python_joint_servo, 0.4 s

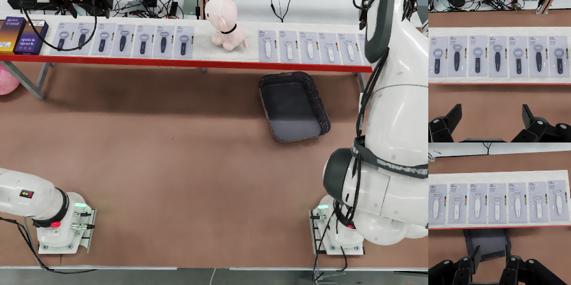R joints -59 -45 40 -113 33 89 -19, 441 -477 524, 24 -1 -97, -3 -100 1, 40. L joints -12 -18 -14 -105 2 100 -24, 461 310 520, 24 0 -97, -2 -100 0, 88. Camera -165 -25 1075, 40 -2 -92, 0 -100 2
right.servo_j([-1.031, -0.792, 0.690, -1.975, 0.568, 1.559, -0.334])
right.gripper.move(0.040)
left.servo_j([-0.218, -0.318, -0.246, -1.839, 0.038, 1.746, -0.426])
left.gripper.move(0.088)

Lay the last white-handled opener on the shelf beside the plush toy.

finish()
